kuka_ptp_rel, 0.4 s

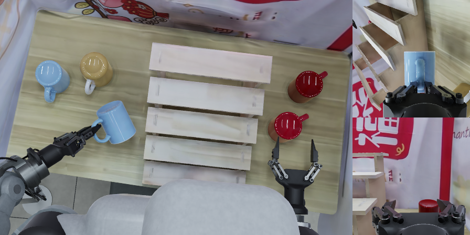R joints 49 -73 -145 118 13 38 7, 258 -290 176, 100 0 -8, 0 -100 0, 89. L joints 127 -47 -54 -118 106 -19 -33, 252 237 155, 62 -68 -40, 18 61 -77, 15. Camera 108 10 1320, 16 1 -99, 8 -100 0

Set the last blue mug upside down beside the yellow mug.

R: GRIP(89.4)
L: PTP_REL {A1 -5.05, A2 -1.65, A3 5.74, A4 5.72, A5 13.78, A6 15.77, A7 -5.07}
L: GRIP(0.0)
